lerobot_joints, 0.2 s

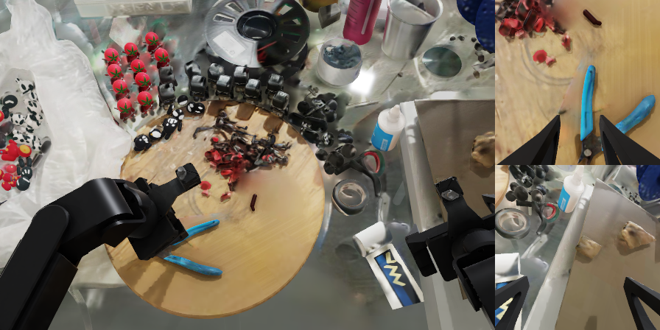R joints -2 18 8 -107 2 12 55, 439 -227 116, 78 0 -63, 31 -87 39, 99. L joints 19 -27 -22 85 33 -38 -65, 432 177 56, 29 -39 -88, -82 -57 -1, 40. Camera 100 48 820, 50 3 -86, 5 -100 0
{"right_j1.pos": -1.9, "right_j2.pos": 17.7, "right_j3.pos": 8.4, "right_j4.pos": -106.8, "right_j5.pos": 2.3, "right_j6.pos": 11.6, "right_j7.pos": 55.3, "right_grip.pos": 99, "left_j1.pos": 18.8, "left_j2.pos": -27.0, "left_j3.pos": -22.1, "left_j4.pos": 85.2, "left_j5.pos": 33.5, "left_j6.pos": -38.3, "left_j7.pos": -65.2, "left_grip.pos": 40}

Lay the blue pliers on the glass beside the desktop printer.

{"right_j1.pos": -2.1, "right_j2.pos": 17.8, "right_j3.pos": 8.3, "right_j4.pos": -106.9, "right_j5.pos": 2.0, "right_j6.pos": 11.7, "right_j7.pos": 55.6, "right_grip.pos": 99, "left_j1.pos": 18.6, "left_j2.pos": -25.8, "left_j3.pos": -23.2, "left_j4.pos": 82.9, "left_j5.pos": 31.7, "left_j6.pos": -38.3, "left_j7.pos": -63.8, "left_grip.pos": 40}
